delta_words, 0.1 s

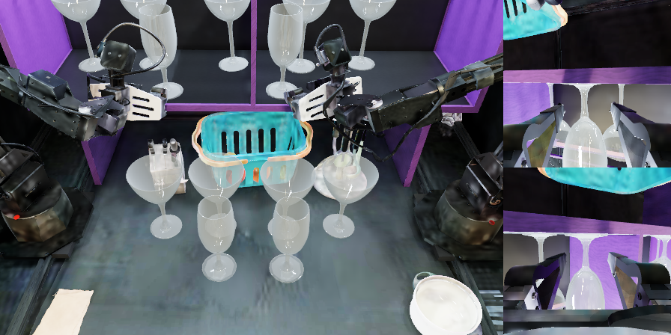R 100 465 769, -51 27 82, -85 1 -53, 52. L -204 467 766, 29 25 92, -95 -1 31, 52. Camera 745, 0 66 75, 100 -1 0

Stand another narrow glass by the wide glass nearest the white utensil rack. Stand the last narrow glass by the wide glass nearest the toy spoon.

R left 3 up 2 away 1 tipaway 0 open 1 L right 4 up 2 near 2 tipaway 0 open 1
